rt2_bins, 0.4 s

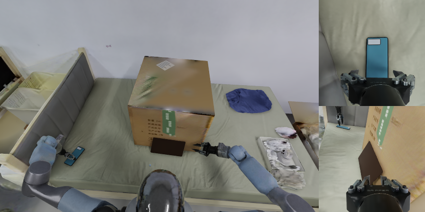R 493 -217 189, 38 76 -54, 93 -30 23, 30. L 427 698 25, 16 -6 -99, -34 -94 0, 98. Camera -90 6 1241, 67 3 -74, 7 -100 2

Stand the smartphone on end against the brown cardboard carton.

0 128 128 128 128 128 128 180 131 124 113 128 128 129 43
